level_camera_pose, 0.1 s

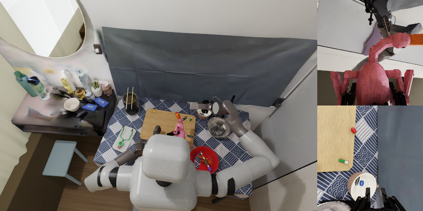R 291 1050 703, -20 80 57, 9 -56 82, 20. L 126 1037 474, 92 -37 14, -39 -86 33, 62. Camera 1243, 0 83 56, 100 0 0
R573762426480580557509444582020 L532759369592463514461414533062

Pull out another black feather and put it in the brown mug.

R566760416466573559493435576022 L532759369592463514461414533021
